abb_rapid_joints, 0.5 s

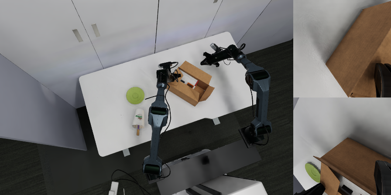R joints -7 139 -102 47 54 3, 513 -230 152, 23 57 -79, -52 -61 -59, 0. L joints -27 149 -125 -20 55 -4, 480 -5 128, 10 -40 -91, -23 -90 37, 0. Camera 48 321 1455, 26 -9 -96, -32 -95 0
T_ROB_R: MoveAbsJ [-7.1,138.6,-101.7,47.3,54.4,2.7], vmax, fine, tool0;
T_ROB_R: g_MoveTo 0.0;
T_ROB_L: MoveAbsJ [-27.0,149.1,-125.5,-20.2,54.7,-3.8], vmax, fine, tool0;
T_ROB_L: g_MoveTo 0.0;

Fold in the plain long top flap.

T_ROB_R: MoveAbsJ [-5.0,143.2,-106.7,47.4,53.5,3.4], vmax, fine, tool0;
T_ROB_L: MoveAbsJ [-26.8,150.5,-126.4,-19.5,54.3,-4.2], vmax, fine, tool0;
